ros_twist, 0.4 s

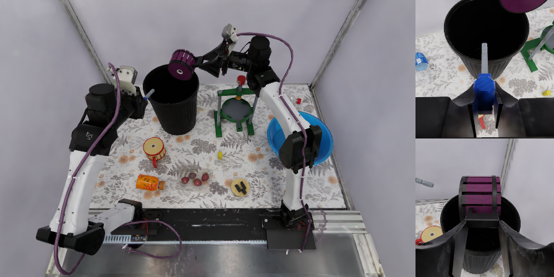R 461 29 424, 23 97 7, 97 -24 9, 42. L 308 233 392, 91 -24 -33, -25 -97 1, 16. Camera -177 8 961, 51 1 -86, 1 -100 -1

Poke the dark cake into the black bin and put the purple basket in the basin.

right_twist: {linear: {x: -0.017, y: 0.098, z: -0.046}, angular: {x: 0.04, y: 0.42, z: 0.05}}
right_gripper: {position: 0.000}
left_twist: {linear: {x: 0.001, y: 0.000, z: -0.001}, angular: {x: 0.00, y: 0.00, z: 0.00}}
left_gripper: {position: 0.000}
